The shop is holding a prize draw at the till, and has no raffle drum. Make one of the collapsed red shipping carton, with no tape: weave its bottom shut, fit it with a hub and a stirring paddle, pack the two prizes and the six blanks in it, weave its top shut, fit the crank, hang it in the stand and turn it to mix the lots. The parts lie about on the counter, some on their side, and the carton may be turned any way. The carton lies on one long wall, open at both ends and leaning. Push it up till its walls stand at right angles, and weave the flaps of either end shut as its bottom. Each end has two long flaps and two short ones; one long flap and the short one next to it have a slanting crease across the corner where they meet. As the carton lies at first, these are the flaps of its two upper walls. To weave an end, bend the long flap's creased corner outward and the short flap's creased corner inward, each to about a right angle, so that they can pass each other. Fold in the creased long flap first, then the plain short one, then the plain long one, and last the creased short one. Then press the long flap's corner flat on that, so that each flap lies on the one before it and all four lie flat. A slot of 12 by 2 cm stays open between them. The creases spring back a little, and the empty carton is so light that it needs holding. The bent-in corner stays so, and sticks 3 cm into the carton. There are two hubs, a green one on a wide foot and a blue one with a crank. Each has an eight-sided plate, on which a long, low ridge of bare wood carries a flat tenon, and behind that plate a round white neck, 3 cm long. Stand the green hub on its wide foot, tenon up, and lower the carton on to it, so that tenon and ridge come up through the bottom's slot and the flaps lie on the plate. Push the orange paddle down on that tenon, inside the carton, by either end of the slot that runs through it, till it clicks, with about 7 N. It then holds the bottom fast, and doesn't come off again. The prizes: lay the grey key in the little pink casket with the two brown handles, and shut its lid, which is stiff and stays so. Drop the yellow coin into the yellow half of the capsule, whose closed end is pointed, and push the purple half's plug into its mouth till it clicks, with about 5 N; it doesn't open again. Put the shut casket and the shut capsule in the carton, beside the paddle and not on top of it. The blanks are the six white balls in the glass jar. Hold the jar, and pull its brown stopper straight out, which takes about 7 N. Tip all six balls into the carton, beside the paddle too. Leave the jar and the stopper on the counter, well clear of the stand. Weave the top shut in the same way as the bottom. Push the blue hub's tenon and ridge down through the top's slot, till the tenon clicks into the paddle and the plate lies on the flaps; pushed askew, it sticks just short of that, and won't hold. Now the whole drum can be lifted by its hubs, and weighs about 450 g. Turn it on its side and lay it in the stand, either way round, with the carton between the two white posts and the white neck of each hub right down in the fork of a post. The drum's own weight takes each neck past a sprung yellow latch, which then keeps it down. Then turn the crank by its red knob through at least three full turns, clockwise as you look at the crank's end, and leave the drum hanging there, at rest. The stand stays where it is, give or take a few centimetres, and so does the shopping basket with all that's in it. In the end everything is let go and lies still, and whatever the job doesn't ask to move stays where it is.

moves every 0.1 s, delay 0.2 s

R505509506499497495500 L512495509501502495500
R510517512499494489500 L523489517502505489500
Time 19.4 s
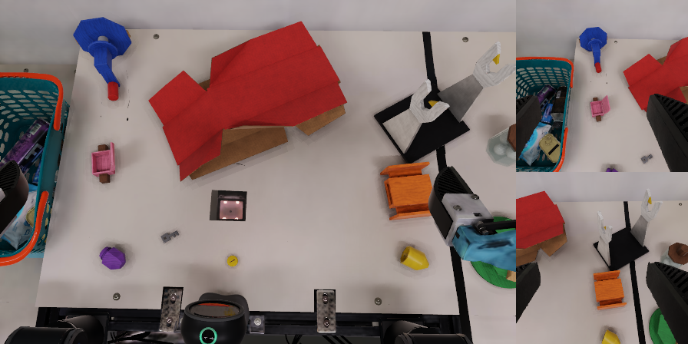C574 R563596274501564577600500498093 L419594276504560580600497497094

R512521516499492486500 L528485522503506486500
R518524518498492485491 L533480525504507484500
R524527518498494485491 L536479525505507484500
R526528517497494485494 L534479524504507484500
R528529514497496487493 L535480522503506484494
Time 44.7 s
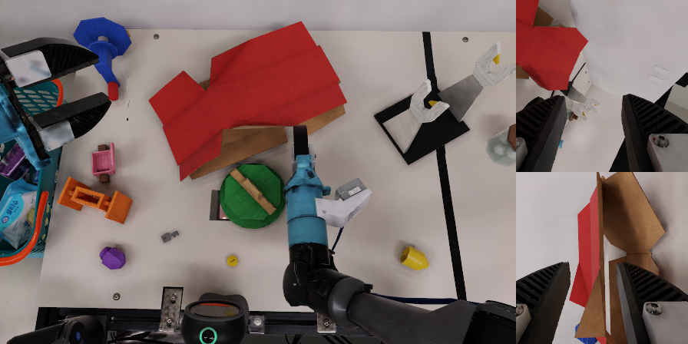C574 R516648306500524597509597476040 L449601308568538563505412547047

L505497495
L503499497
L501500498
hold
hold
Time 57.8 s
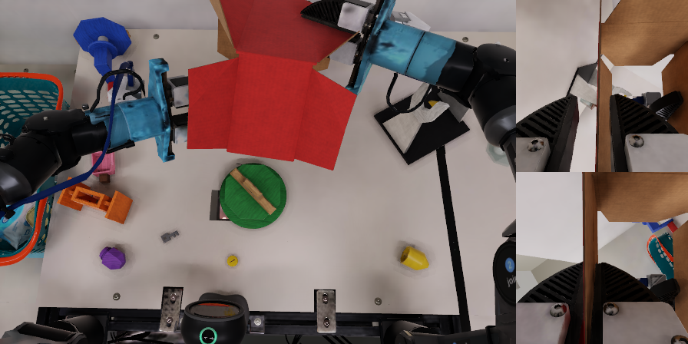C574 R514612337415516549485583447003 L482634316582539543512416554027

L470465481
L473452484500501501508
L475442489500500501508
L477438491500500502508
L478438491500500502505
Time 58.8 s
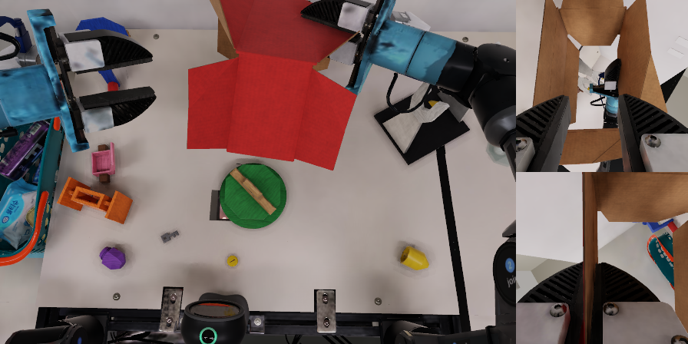C574 R514611337415516549485583447003 L464603309582538544511416553040

L497499497
L498498498
L499498499
hold
hold
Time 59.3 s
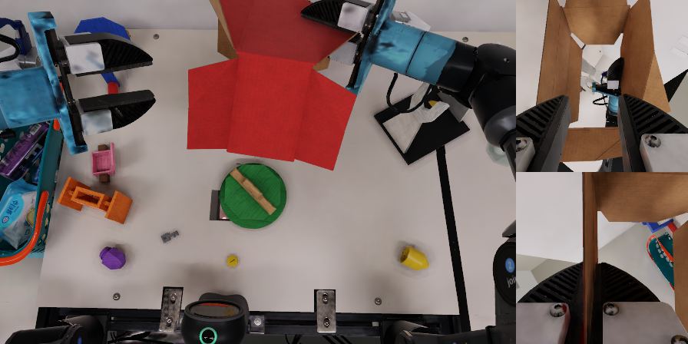C574 R514612337415516549485583447003 L464603309581539543512416553040

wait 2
L502496497506503503500
L505492494513506506500
L507489491518509509505
L508488490520510510505
L510489489520511511505
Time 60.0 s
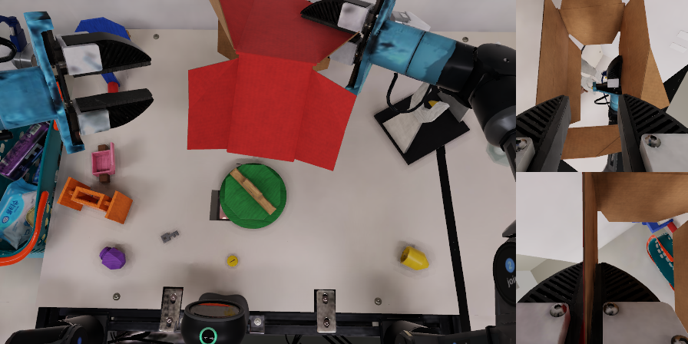C574 R514612337415516549485583447003 L464601308581539544516413547041

L511489488520511511500
L511489488520511511500
L511489489520511511500
L511489489521510511505
L510489489521510511505
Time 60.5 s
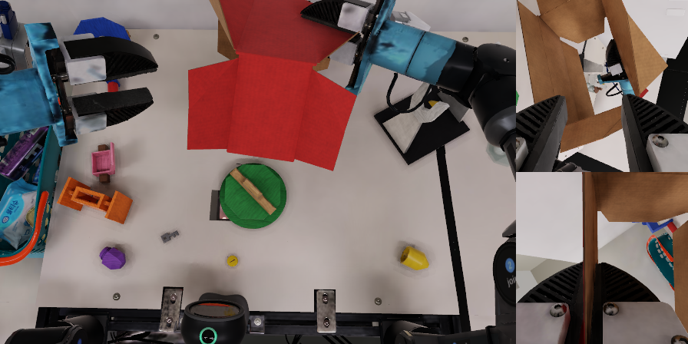C574 R514612337415516549485583447003 L467596304582538543534408519047

L510489490520510511506
L510489491520510511500
L514493494517509509500
L518496497515507507500
L522501503509504504500
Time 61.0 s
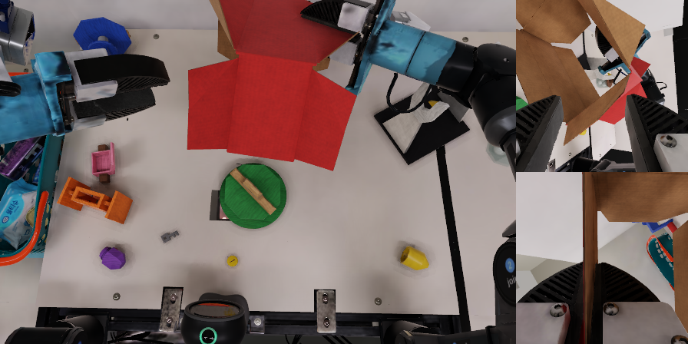C574 R514612337415516549485583447003 L470591299582539541547413488054

L523503508506501502500
L521505510
L514506511
L507507509493495497500
L502508508486492493500
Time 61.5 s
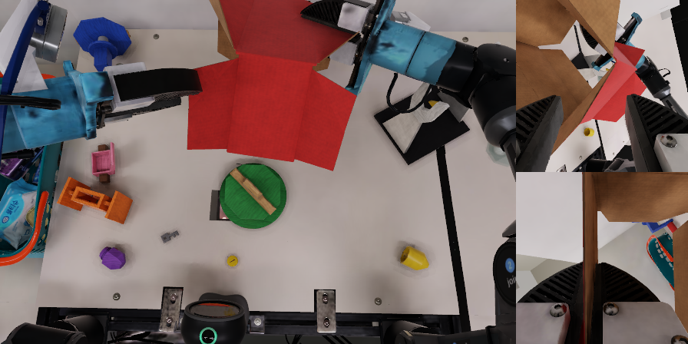C574 R514612337415516549485583447003 L479591298583538540550417475054

L501508506481490490496
L501509506479490490500
L501509506478489489494
L501508506478489488500
L501509506477489488495
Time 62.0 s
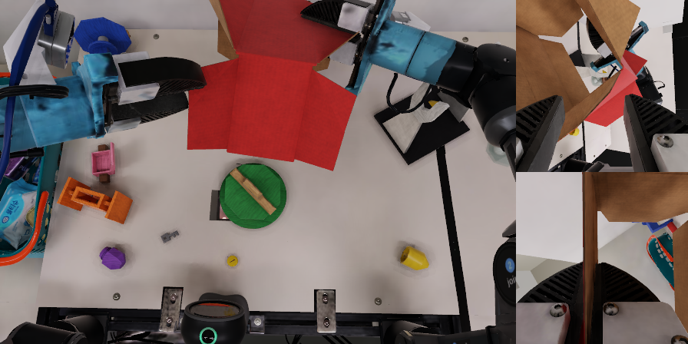C574 R514612337415516549485583447003 L480592299583539541544410496050

L501508505477489488500
L500508506477489489500
L500509506478489489500
L500509506478489489494
L501510506477489488494
